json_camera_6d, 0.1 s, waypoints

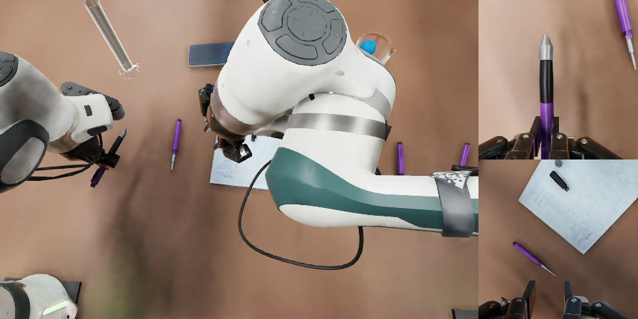R -45 -44 572, -28 18 94, 49 87 -2, 32. L -307 7 697, -1 33 94, 93 35 -12, 14. Camera 748, 0 -33 -94
{"right": {"position": [-0.045, -0.044, 0.572], "rotation": [0.827, -0.454, 0.330, 0.488, 0.872, -0.023], "gripper": 0.032}, "left": {"position": [-0.307, 0.007, 0.697], "rotation": [0.372, -0.875, 0.310, 0.928, 0.353, -0.118], "gripper": 0.014}}

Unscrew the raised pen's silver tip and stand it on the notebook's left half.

{"right": {"position": [-0.045, -0.044, 0.572], "rotation": [0.823, -0.465, 0.326, 0.498, 0.867, -0.020], "gripper": 0.032}, "left": {"position": [-0.283, 0.002, 0.692], "rotation": [0.576, -0.772, 0.269, 0.817, 0.530, -0.226], "gripper": 0.000}}
